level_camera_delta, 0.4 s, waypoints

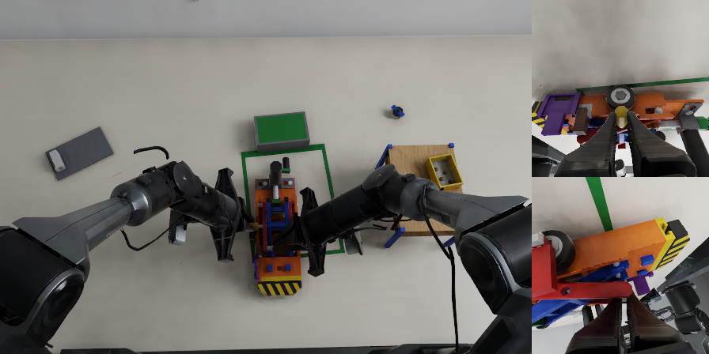R 29 784 214, -72 67 -20, 2 -27 -96, 6. L -35 792 256, 48 87 2, -3 0 100, 12. Camera 850, 0 91 41, 100 0 0

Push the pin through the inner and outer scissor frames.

R500500500500500500494 L506500500500500500488
